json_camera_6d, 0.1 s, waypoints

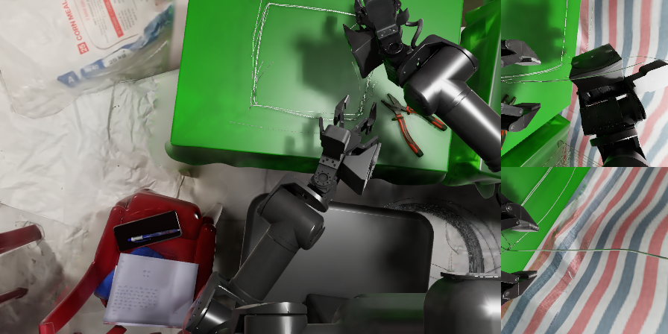R 273 -383 1046, -9 -83 55, 89 -31 -33, 51. L 242 -137 1033, 43 -85 32, 89 34 -29, 52. Camera 1165, 0 -6 -100
{"right": {"position": [0.273, -0.383, 1.046], "rotation": [-0.440, -0.459, -0.772, 0.894, -0.309, -0.325], "gripper": 0.051}, "left": {"position": [0.242, -0.137, 1.033], "rotation": [-0.131, -0.410, -0.903, 0.895, 0.343, -0.285], "gripper": 0.052}}

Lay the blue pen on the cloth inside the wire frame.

{"right": {"position": [0.279, -0.363, 1.036], "rotation": [-0.436, -0.463, -0.772, 0.895, -0.312, -0.319], "gripper": 0.093}, "left": {"position": [0.217, -0.115, 1.024], "rotation": [-0.140, -0.412, -0.900, 0.896, 0.335, -0.292], "gripper": 0.060}}
